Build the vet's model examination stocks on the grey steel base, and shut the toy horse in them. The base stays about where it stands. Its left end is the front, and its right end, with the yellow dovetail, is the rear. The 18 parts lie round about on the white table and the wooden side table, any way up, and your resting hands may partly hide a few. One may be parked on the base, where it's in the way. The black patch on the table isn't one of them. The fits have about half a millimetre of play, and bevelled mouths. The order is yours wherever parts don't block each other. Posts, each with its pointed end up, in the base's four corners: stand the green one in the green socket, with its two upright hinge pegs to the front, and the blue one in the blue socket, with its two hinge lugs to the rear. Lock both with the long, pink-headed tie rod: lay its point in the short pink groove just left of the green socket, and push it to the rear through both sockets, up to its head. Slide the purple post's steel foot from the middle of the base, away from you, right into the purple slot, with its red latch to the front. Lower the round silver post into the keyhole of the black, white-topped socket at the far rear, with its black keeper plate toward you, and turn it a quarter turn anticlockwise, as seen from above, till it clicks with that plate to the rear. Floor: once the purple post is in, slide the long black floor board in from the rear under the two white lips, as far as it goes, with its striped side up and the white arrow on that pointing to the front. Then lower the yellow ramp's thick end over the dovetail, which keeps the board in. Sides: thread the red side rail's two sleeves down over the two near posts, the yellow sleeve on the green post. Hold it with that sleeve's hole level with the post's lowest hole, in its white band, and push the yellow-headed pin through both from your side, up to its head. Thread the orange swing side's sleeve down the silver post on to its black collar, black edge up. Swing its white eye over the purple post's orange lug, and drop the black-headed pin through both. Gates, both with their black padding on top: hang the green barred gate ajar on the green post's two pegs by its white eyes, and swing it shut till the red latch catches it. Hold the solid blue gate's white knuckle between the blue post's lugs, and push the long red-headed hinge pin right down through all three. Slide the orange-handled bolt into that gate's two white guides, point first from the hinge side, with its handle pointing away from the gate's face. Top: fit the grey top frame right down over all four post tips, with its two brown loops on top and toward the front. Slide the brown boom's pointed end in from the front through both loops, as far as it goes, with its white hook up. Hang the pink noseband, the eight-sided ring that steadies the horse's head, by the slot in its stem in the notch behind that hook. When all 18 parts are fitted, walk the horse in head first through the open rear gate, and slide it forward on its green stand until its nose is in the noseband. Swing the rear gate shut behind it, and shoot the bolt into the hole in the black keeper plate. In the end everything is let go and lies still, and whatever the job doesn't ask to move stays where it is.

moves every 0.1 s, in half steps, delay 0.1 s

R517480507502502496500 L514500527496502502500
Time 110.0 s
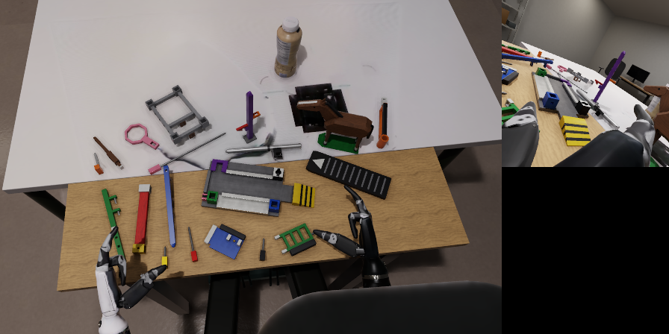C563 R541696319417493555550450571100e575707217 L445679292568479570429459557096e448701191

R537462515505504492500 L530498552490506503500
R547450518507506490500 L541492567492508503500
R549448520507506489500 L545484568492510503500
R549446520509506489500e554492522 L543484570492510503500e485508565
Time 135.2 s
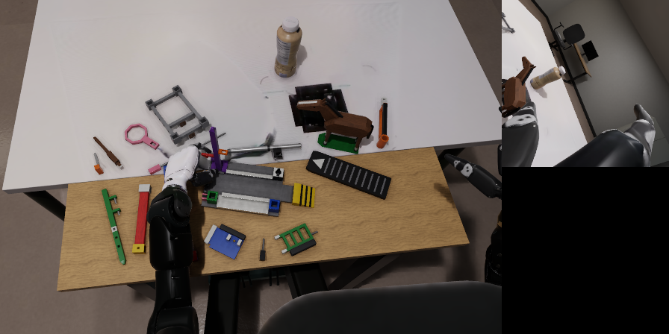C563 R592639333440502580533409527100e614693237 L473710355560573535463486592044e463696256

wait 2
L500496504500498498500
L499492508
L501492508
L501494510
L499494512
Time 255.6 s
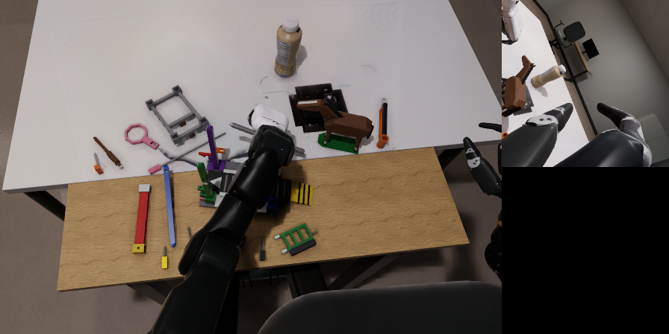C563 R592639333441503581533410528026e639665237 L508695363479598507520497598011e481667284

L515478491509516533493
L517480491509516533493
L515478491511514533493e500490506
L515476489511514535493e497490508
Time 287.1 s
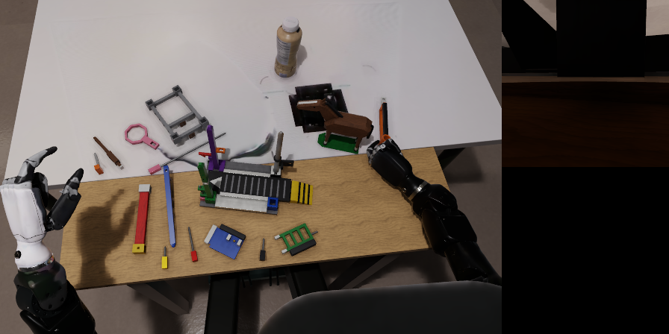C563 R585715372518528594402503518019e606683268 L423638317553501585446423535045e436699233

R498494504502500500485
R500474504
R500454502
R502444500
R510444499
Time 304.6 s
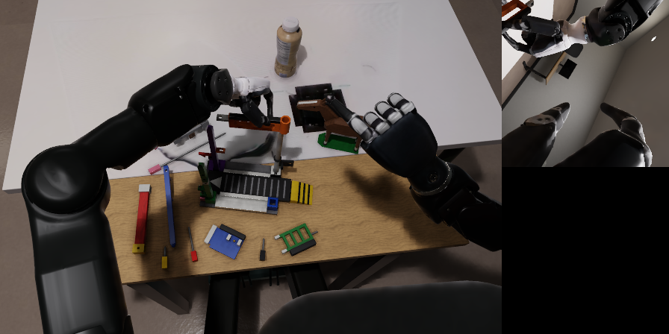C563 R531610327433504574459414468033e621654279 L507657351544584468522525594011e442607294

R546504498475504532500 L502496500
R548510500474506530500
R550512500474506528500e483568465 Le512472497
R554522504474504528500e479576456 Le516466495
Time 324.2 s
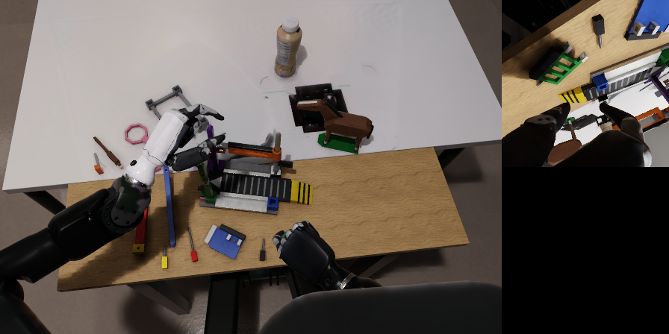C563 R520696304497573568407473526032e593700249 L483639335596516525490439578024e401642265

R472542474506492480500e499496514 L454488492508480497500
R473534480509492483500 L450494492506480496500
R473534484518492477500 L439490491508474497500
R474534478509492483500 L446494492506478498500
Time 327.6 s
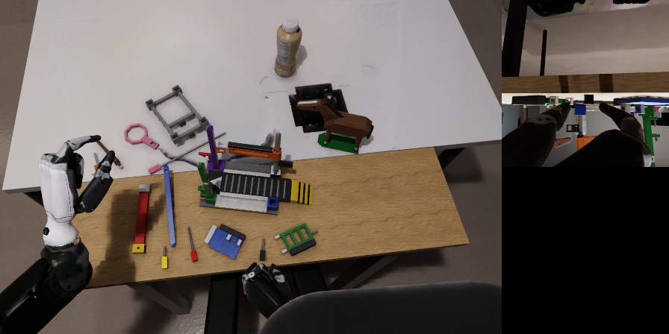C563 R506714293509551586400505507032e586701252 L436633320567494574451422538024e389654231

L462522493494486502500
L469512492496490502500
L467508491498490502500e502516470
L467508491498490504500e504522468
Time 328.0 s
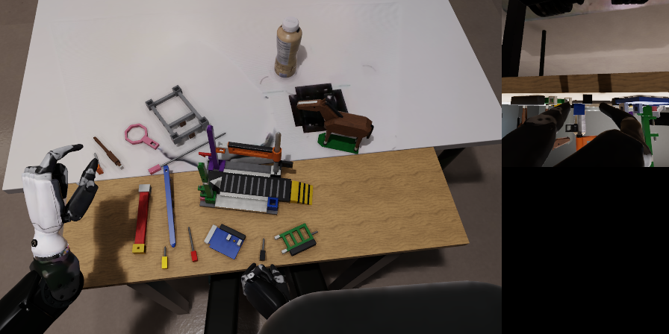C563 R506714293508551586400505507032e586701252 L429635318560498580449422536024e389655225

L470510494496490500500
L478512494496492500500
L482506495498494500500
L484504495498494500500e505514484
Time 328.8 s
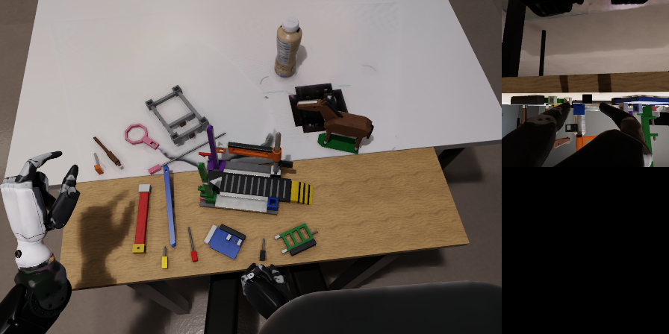C563 R506714293508551586400505507032e586701252 L423638316554500584447422534024e390658219

hold
hold
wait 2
R501506516
R501512532
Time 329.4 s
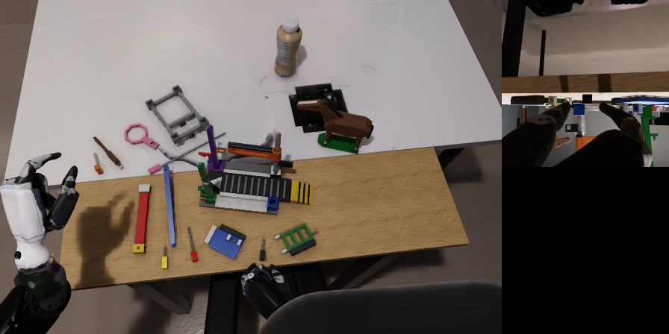C563 R505714293507551586400504506032e586700253 L423638316553501585447423534024e390658219

R505516537
R505514535
R506514525
R505510518
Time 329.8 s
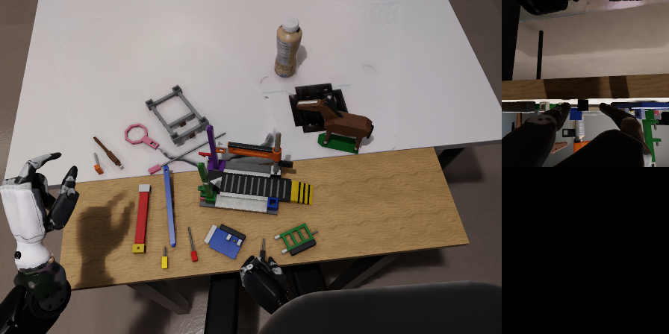C563 R505717298507551586400503506031e586700254 L423638316553501585447423534024e390658219

R505508510500500500471
R506510506500502498471
R506508504500502498493
R504506502500500498493
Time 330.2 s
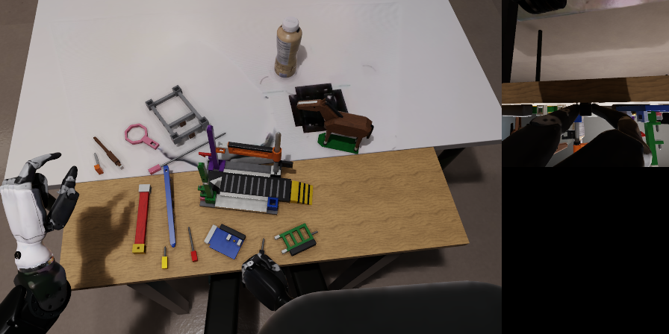C563 R505717299507551586400502506010e587699255 L423638316553501585447423534025e390658219

R504486502500500498493
R504466502
R504450504
R502444506
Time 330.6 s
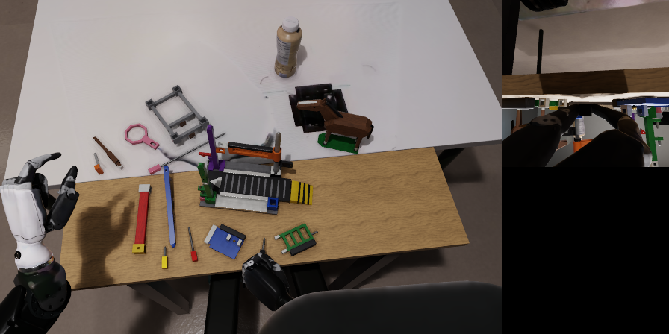C563 R505713299507551586400503506010e586699256 L423638316553501585447423534025e390658219

R500464506
R500484504
hold
hold
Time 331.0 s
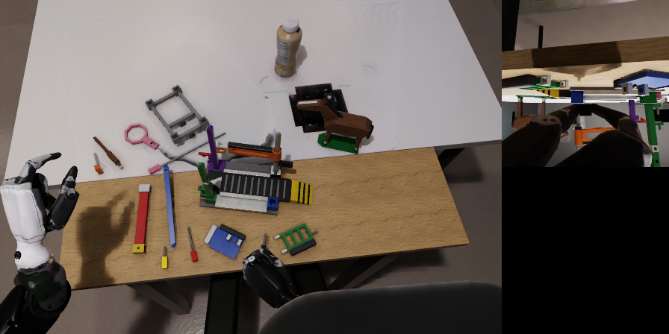C563 R506708300507550586400503506010e586698259 L423638316553501585447423534025e390658219

hold
hold
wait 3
R516490523494502500493
R532478547488502499493
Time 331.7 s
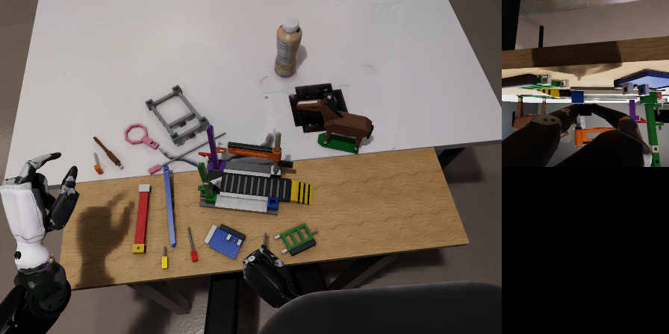C563 R506708300507554584400504506011e587696261 L423638316553501585447423534025e390658219

R540466559492502499493
R539456567490504499493e532442573
R537452571486506499493e528430584
R528436582488510499493
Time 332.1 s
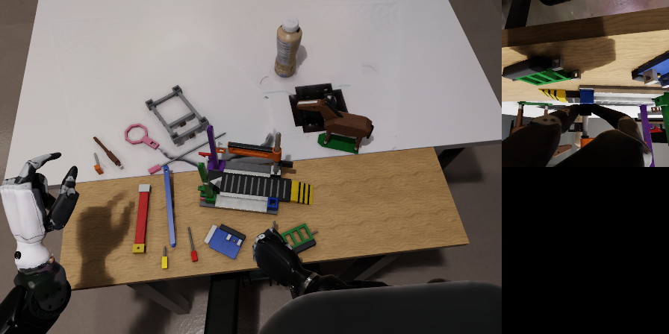C563 R512704310508565576400505507011e590689271 L423638316553501585447423534025e390658219

R520434580484510499493
R508436573482514501493
R505436571480518500493
R493438558478520502493e470416574
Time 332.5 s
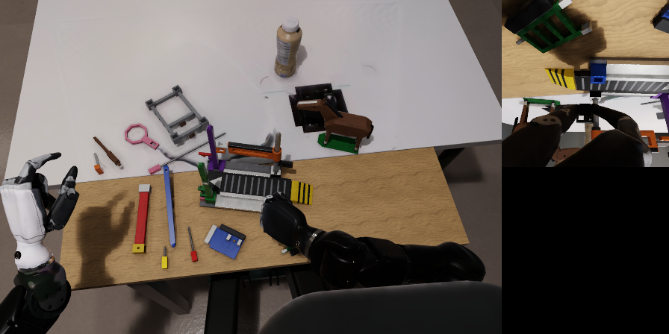C563 R516695321515577562401508514011e589676285 L423638316553501585447423534025e390658219

R486438551478520502493e466410572
R482434545480520502493
R481434541480524504493
R474438530477522508493e466410548
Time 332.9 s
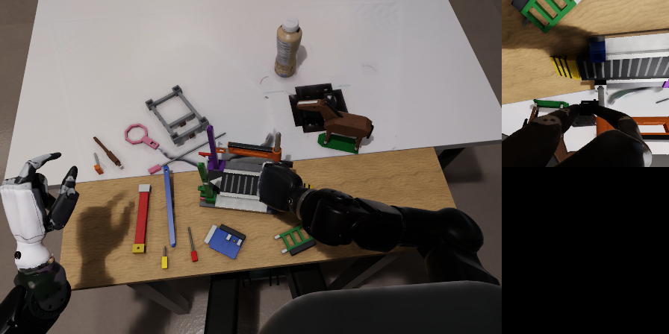C563 R514685328522588543404511527011e583662296 L423638316553501585447423534025e390658219

R472438526479522510493
R474436528481522513493
R472440524481522515493
R472448522480520519493
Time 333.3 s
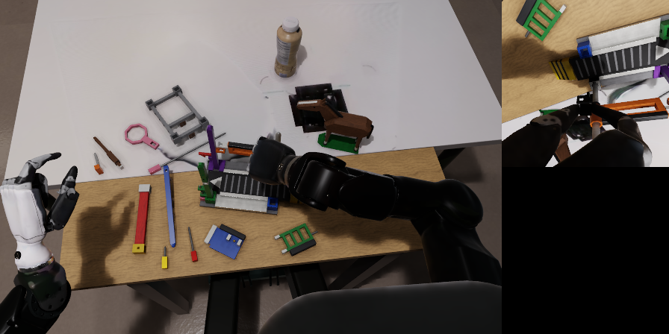C563 R508674331518596521409508541011e577648302 L423638316553501585447423534025e390658219

R470454522480520521493
R470466522480520523493e483470509
R470474520480520523493e487474507
R478480530484520523493
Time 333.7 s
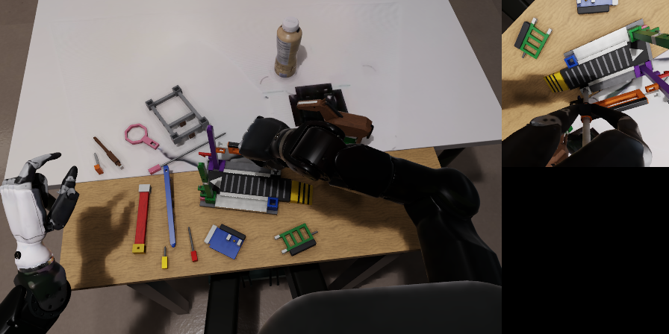C563 R502668335505600505415502552011e574644304 L423638316553501585447423534025e390658219

R479488532482522523493
R477498532478520524493
R473506534478518524493
R467518540476518524493
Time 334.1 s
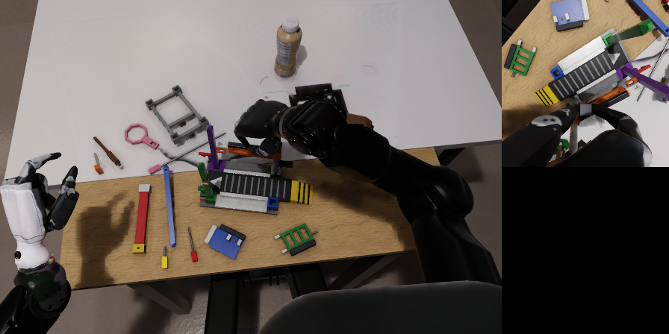C563 R498667340490599493421497562011e570644304 L423638316553501585447423534025e390658219

R459528541474516522493
R455534539479512518493
R455534533483510515493
R460530527487508513493
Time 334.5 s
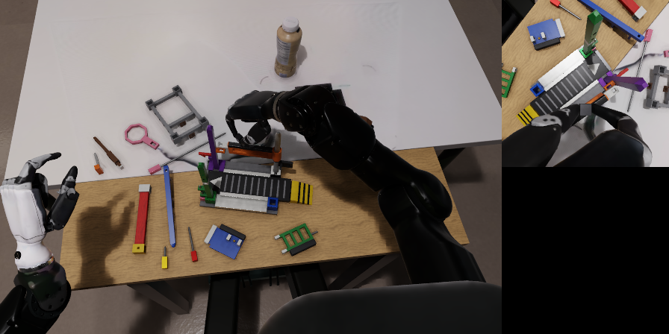C563 R490673349475595480428496570011e563647303 L423638316553501585447423534025e390658219

R473520516491504509493
R479512514496502506493
R480510519498504506493
R481510517498504506493
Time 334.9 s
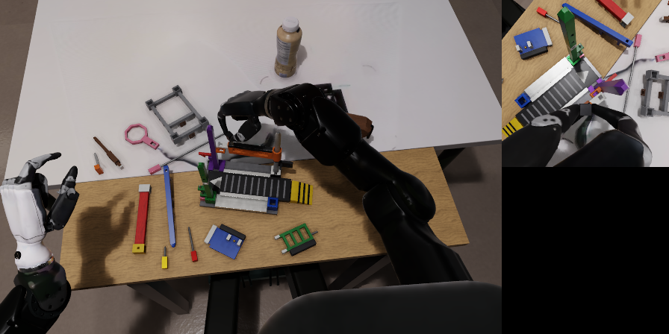C563 R486675352470593477430495571011e557647302 L423638316553501585447423534025e390658219

R483510511
R485508511500502504493
R487506511
R489506511500502504493
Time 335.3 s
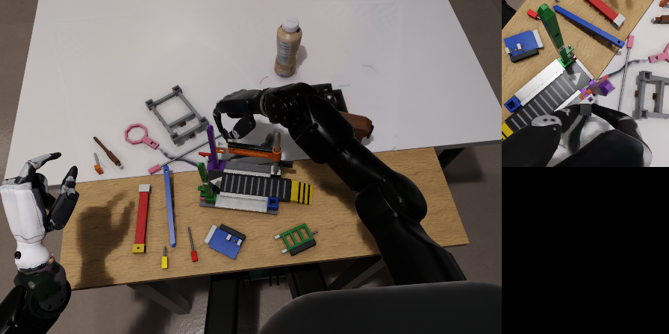C563 R484677353468592477431494572011e554647302 L423638316553501585447423534025e390658219

R487506511498504504493
R489506507
R494502504
R498498502
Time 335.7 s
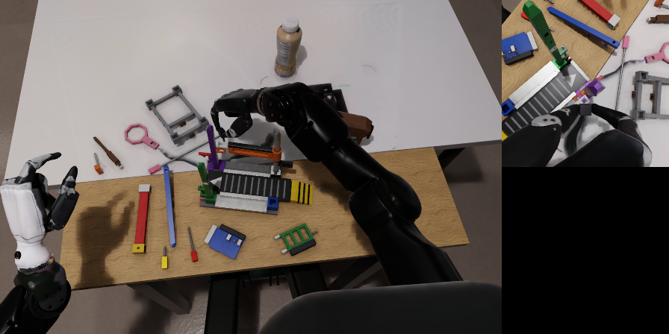C563 R482678355467591476432494573011e552646302 L423638316553501585447423534025e390658219

hold
hold
hold
hold
hold
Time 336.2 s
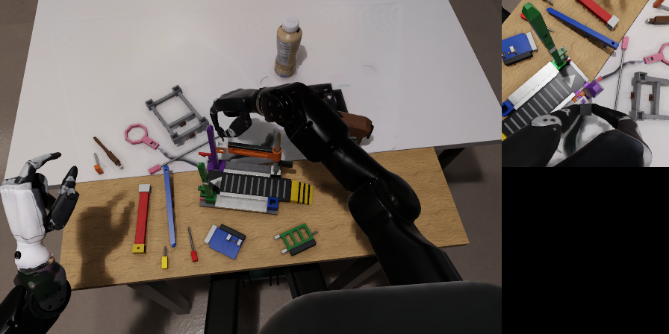C563 R482678355467591476432494573011e552646302 L423638316553501585447423534025e390658219

R496496500495500508493
R492492499491498513493
R496494500493498511493
R498502500
R498510498
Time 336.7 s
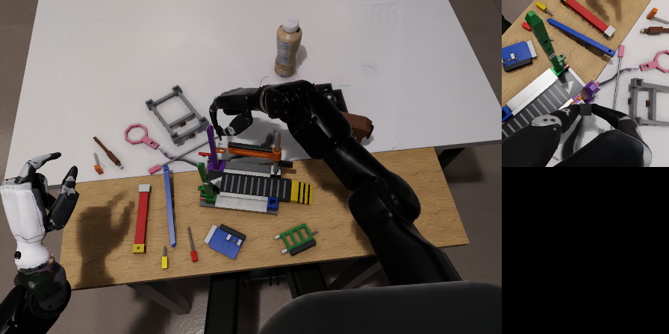C563 R481676355460588473432492573011e552646302 L423638316553501585447423534025e390658219

R500514498
R500518498
R500514498
R500510498
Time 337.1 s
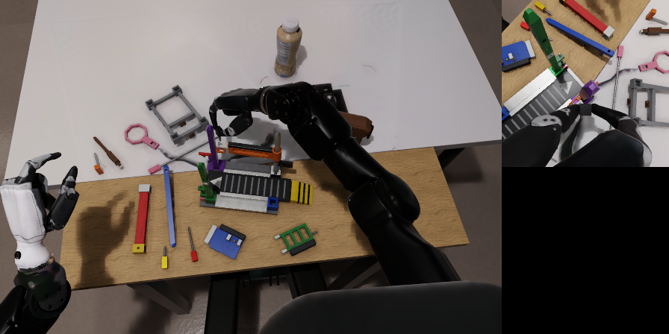C563 R481678355460587472432492573011e552647302 L423638316553501585447423534025e390658219

R500506498
R500504498
R498504498
R500506498
R498504498
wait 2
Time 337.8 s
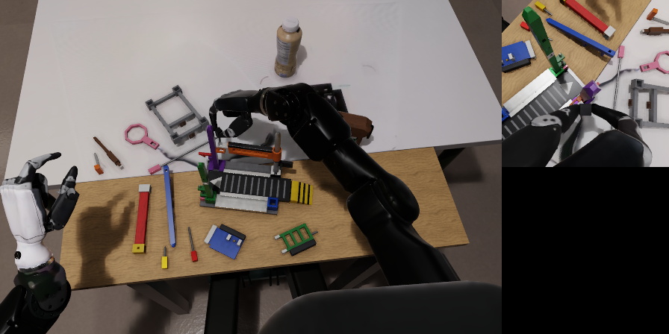C563 R480678355460587472432492573011e552647301 L423638316553501585447423534025e390658219

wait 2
R502494498
R502488496500500496493
R504488498
R504496500
R502502500
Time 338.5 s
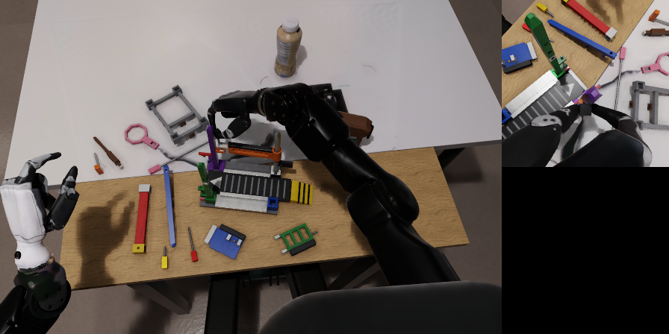C563 R480677354461588472431493572011e552647301 L423638316553501585447423534025e390658219

R504508500
R502510500
R502508500
R502504502
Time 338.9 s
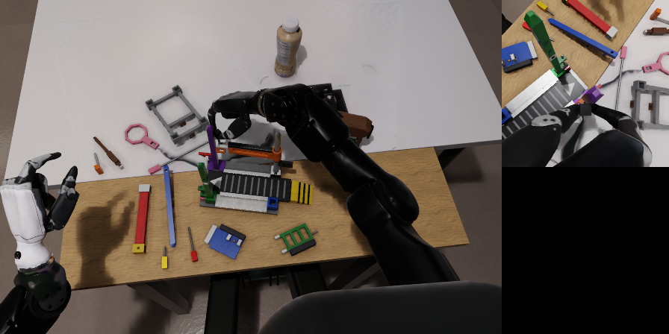C563 R480678354461588472431493572011e552647301 L423638316553501585447423534025e390658219

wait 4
R504500502
R504500502
R504504500
R502506500
R502508500
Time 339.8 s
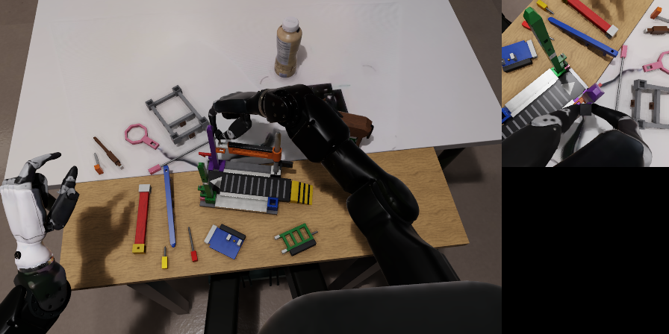C563 R481679354461588472431493572011e552647301 L423638316553501585447423534025e390658219

R500508500
R500508500
R502508500
R502508500
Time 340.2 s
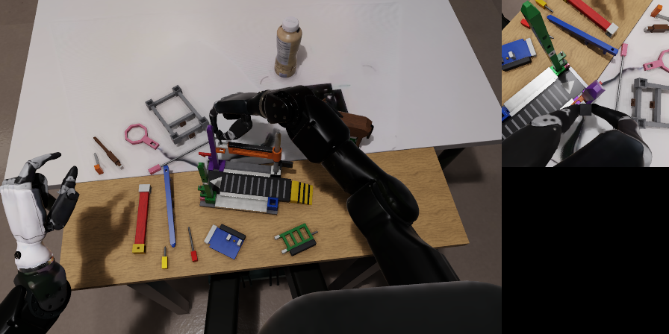C563 R481680354461588472432493572011e552648301 L423638316553501585447423534025e390658219

R502510500
R500508496
R501508492
R501508490
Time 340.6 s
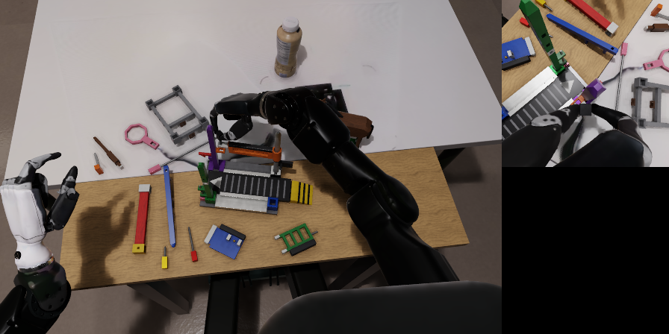C563 R481681354461588473432492573011e552649301 L423638316553501585447423534025e390658219

R501504488
R501502492
R500502496
R500506496
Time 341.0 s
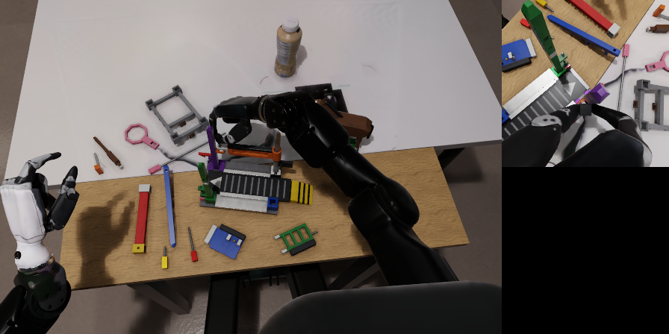C563 R480681353461588473432492573011e553650301 L423638316553501585447423534025e390658219

R500508498
R502514498
R502518498
R500500500500500500493
R500500500
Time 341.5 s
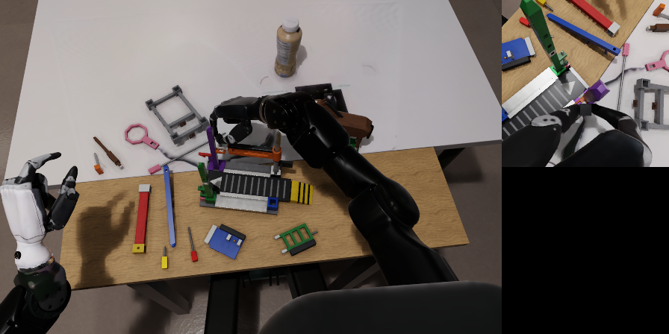C563 R481682353461588473432492573011e553650301 L423638316553501585447423534025e390658219

hold
hold
R496498494
R495498490498498500493
R497502492
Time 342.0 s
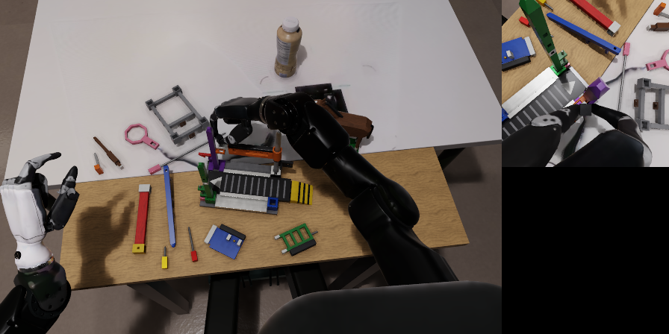C563 R481682353461588473432492572011e553651301 L423638316553501585447423534025e390658219

R498506496
R498512496
R498516496
R498520494
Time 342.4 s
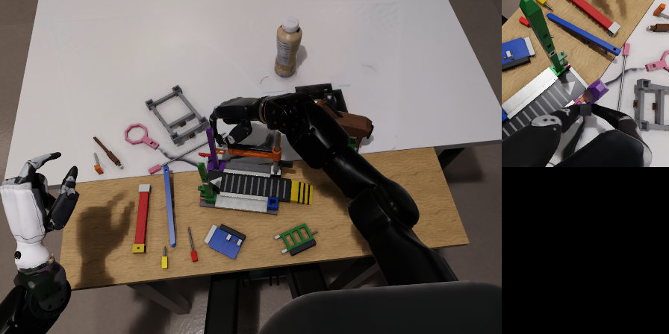C563 R481683353461588473432491572011e553651300 L423638316553501585447423534025e390658219

R499522492
R497520492
R497518492
R496516494
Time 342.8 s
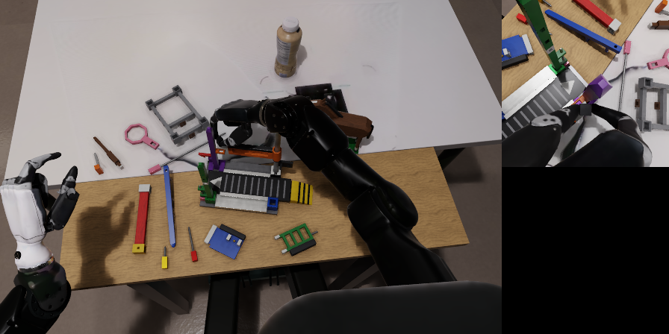C563 R481685353461588474432491573011e553652300 L423638316553501585447423534025e390658219

R497514492
R497512492
R498510494
R498508494
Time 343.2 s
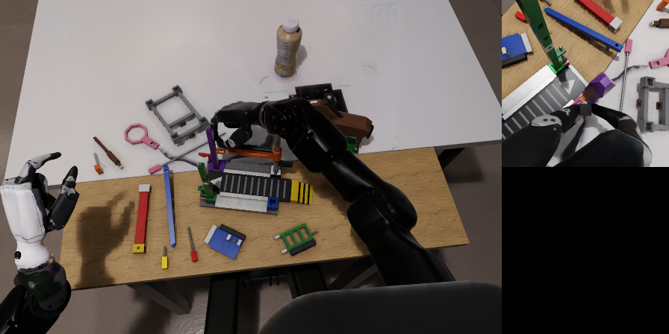C563 R481686353461588473432491573011e553653300 L423638316553501585447423534025e390658219

R496506494
R496506494
R496506494
R496504494
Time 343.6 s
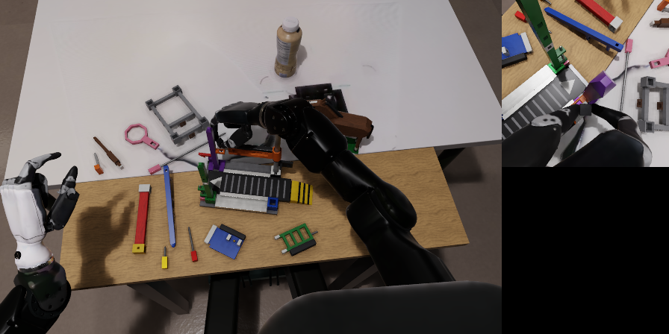C563 R481687353461588473432492572011e553653300 L423638316553501585447423534025e390658219

R498504494
R498504494
R500500500
R500500500500500500493
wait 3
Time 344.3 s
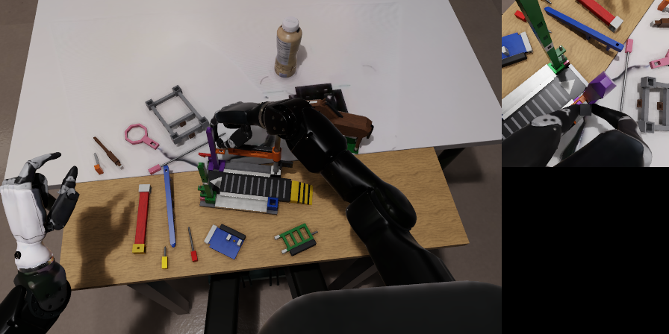C563 R481687353461588473432492572010e553653300 L423638316553501585447423534025e390658219

hold
R500500500500500500525
R500500500500500500525
R500500500500500500515
R502494504500500502505
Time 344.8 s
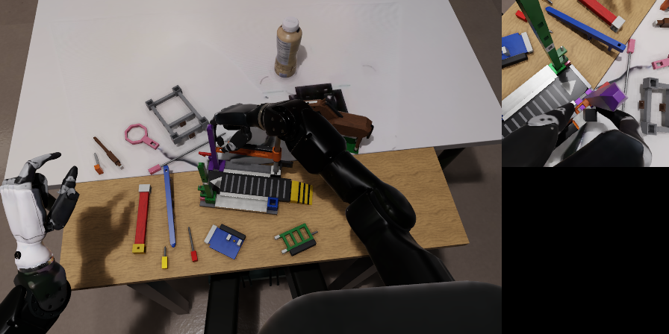C563 R480688352462588473431492572025e553653300 L423638316553501585447423534025e390658219

R502494504
R502494504
R502496504
R509486509
R517476515
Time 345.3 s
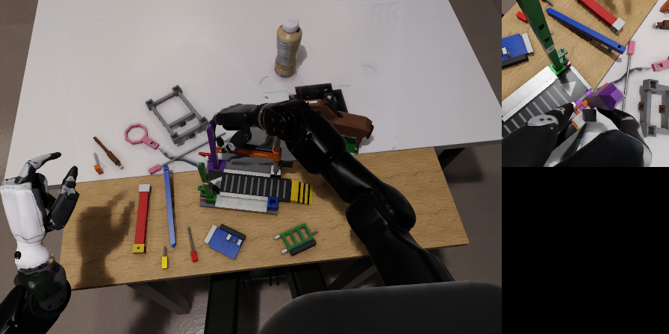C563 R481686353461588472431492572025e553652300 L423638316553501585447423534025e390658219

R521468518
R523466520
R515476513
R507488509
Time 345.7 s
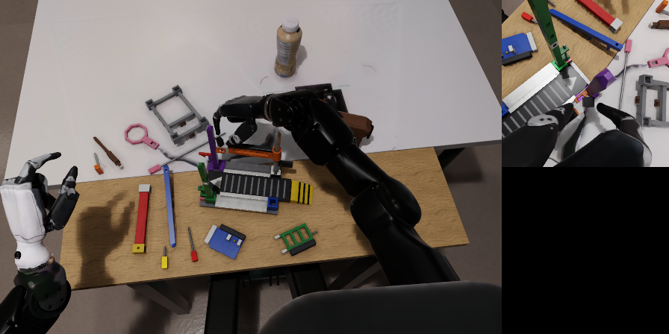C563 R484682355461588472431492572025e554649301 L423638316553501585447423534025e390658219

R502496502
hold
hold
R496506498496506494500
R490512493495510490500
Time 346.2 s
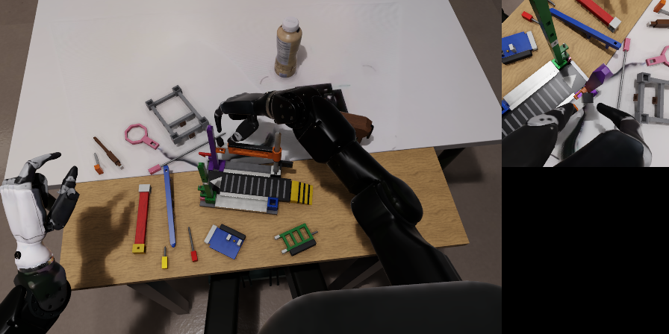C563 R484682356462588472433495574025e553649301 L423638316553501585447423534026e390658219

R487514493495510490500
R485510491496504494500
R489510493
R494514496
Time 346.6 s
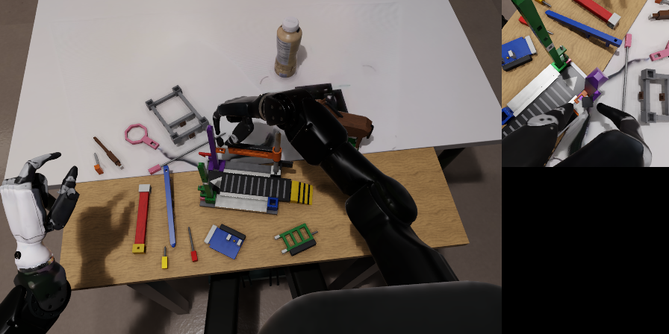C563 R482683354464589471435498576025e551648301 L423638316553501585447423534026e390658219

R494516496
R494516496
R496516496
R498512498500500500471
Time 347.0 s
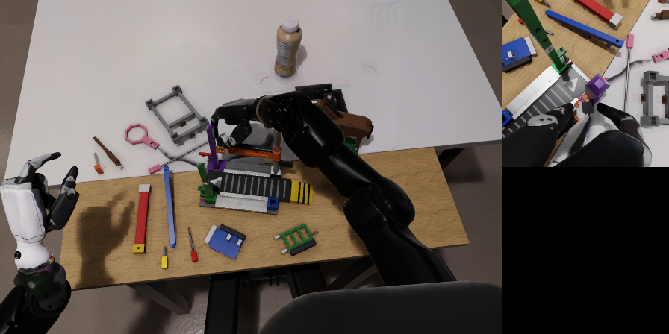C563 R482685354464589471435499576018e551649301 L423638316553501585447423534026e390658219

R500508500500500500471
R498504500502500500494
R498504500502500500493
R498504500500500500493
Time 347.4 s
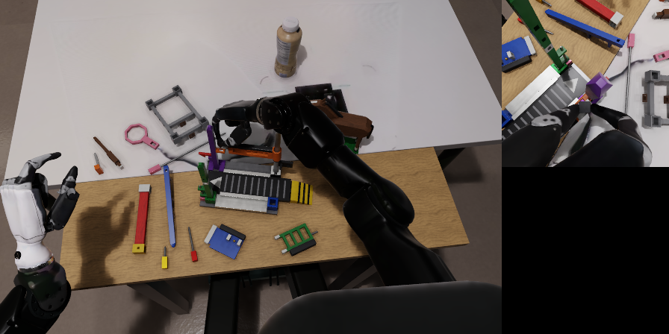C563 R481686354464589471435499576010e551650300 L423638316553501585447423534026e390658219

hold
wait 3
R498496498
R500490498
R500486498
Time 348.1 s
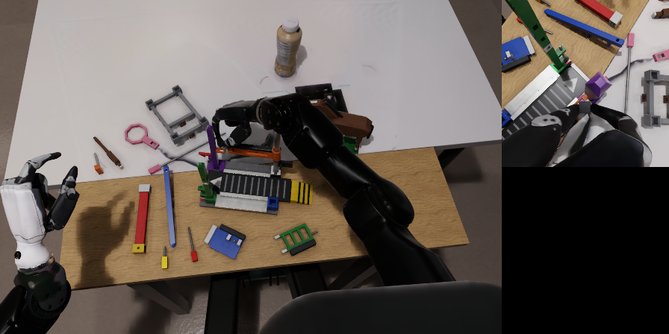C563 R481686354464589471435499576011e551650300 L423638316553501585447423534026e390658219

R500482498
R500478500
R500478502
R502476502
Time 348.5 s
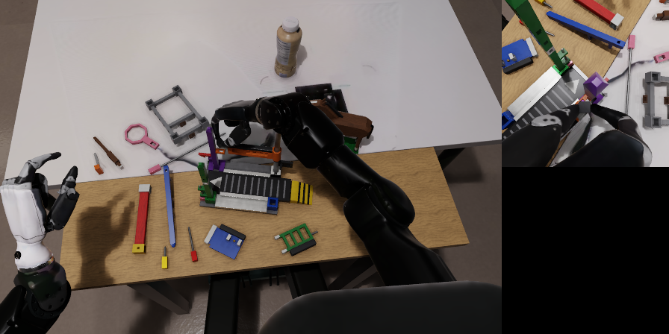C563 R481684353465589470435500576011e551649301 L423638316553501585447423534026e390658219

R502474502
R500474502
R500478502
R500484502
